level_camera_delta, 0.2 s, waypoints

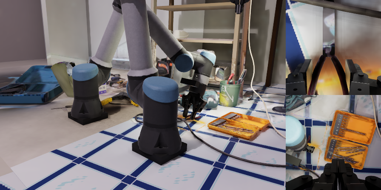R 397 -82 1066, 2 100 5, 86 1 -51, 1. L 218 389 1086, -30 93 -22, -59 0 81, 36. Camera 414, 0 26 97, 100 0 0

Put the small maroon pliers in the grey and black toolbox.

R499500500500500500499 L519499514501501500464
